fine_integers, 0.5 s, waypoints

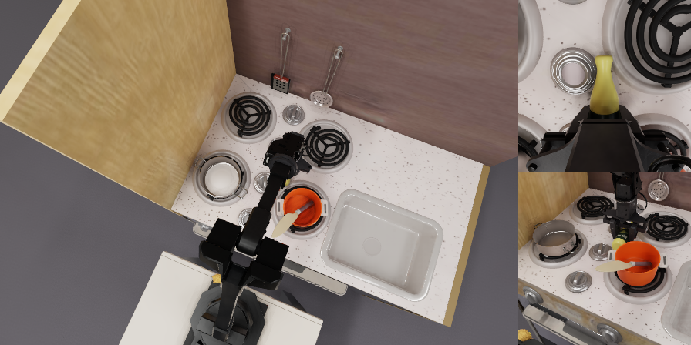R 358 14 24, -1 -1 -100, 6 -100 1, 31. Camera 144 -15 772, 23 11 -97, 40 -91 -1
35761,1388,2386,31281,1000,-193,3112

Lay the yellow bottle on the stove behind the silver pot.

35664,1418,5848,31276,1134,-148,1820
